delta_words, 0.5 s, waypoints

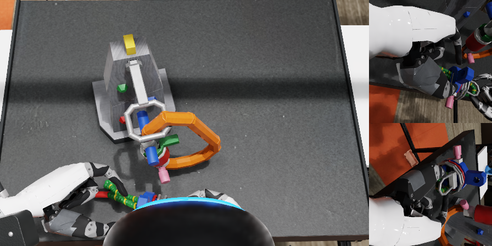R 14 778 198, -96 20 17, 18 0 98, 35, tips 5 75 183, -5 128 180, -14 82 116, -32 84 115, -51 89 116. L -72 726 200, 89 43 -17, -18 -1 -98, 39, tips -3 -70 185, -12 -127 180, -21 -81 116, -38 -83 114, -56 -87 113. Camera 861, 3 91 42, 100 -3 0

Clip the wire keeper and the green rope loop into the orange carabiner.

R left 6 up 4 near 6 ccw 1 tipleft 1 close 25t500500500i500500500m500500500 L left 3 up 4 away 6 tipaway 1 ccw 1 open 7t500499500i500500500
